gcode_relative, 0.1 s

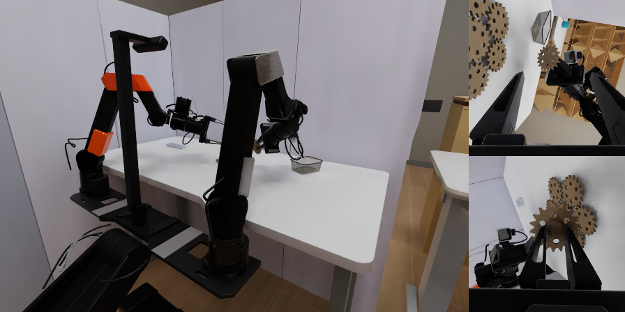R 368 -202 103, 41 75 -51, -31 -42 -85, 19. L 337 -53 135, 56 -79 -26, 24 -14 96, 72. Camera -358 -608 306, 78 56 -28, 58 -81 0

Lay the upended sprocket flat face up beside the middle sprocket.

T1 G91 G1 X0.2 Y12.3 Z4.1 A3.7 B0.1 C0.0 S0.0
T2 G91 G1 X2.0 Y-1.0 Z1.6 A-1.5 B0.3 C0.6 S73.3
